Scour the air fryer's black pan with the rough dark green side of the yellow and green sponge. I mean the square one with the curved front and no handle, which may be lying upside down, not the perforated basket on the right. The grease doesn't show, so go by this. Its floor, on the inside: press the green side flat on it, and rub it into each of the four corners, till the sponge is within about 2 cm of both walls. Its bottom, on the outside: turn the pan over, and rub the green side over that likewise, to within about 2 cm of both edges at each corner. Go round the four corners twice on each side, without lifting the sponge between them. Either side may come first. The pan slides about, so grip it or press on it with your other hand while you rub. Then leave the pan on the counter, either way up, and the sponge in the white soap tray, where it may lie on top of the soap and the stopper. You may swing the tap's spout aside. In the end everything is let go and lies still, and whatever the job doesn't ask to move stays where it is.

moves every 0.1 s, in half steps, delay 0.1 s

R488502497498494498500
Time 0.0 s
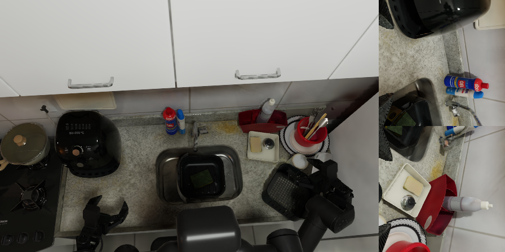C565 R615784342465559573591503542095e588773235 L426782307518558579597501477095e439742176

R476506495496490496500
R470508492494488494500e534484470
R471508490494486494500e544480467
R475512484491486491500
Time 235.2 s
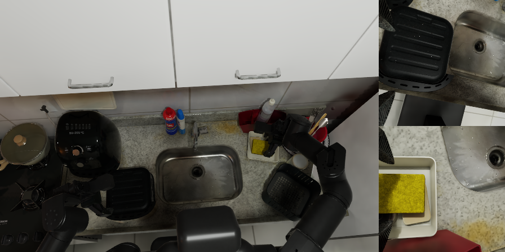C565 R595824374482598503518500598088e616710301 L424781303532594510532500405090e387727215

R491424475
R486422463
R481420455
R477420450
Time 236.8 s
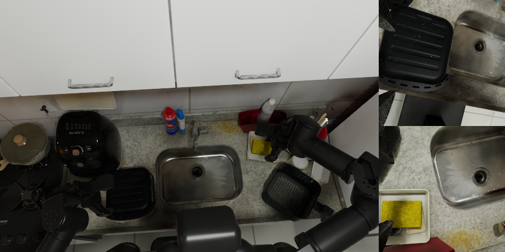C565 R589798359482598504518499598088e629695288 L424781303532594510532500405090e387727215

hold
hold
hold
hold
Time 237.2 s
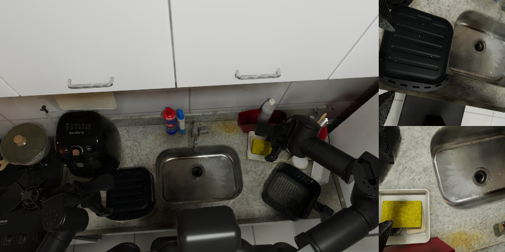C565 R589798359482598504518499598088e629695288 L424781303532594510532500405090e387727215

done
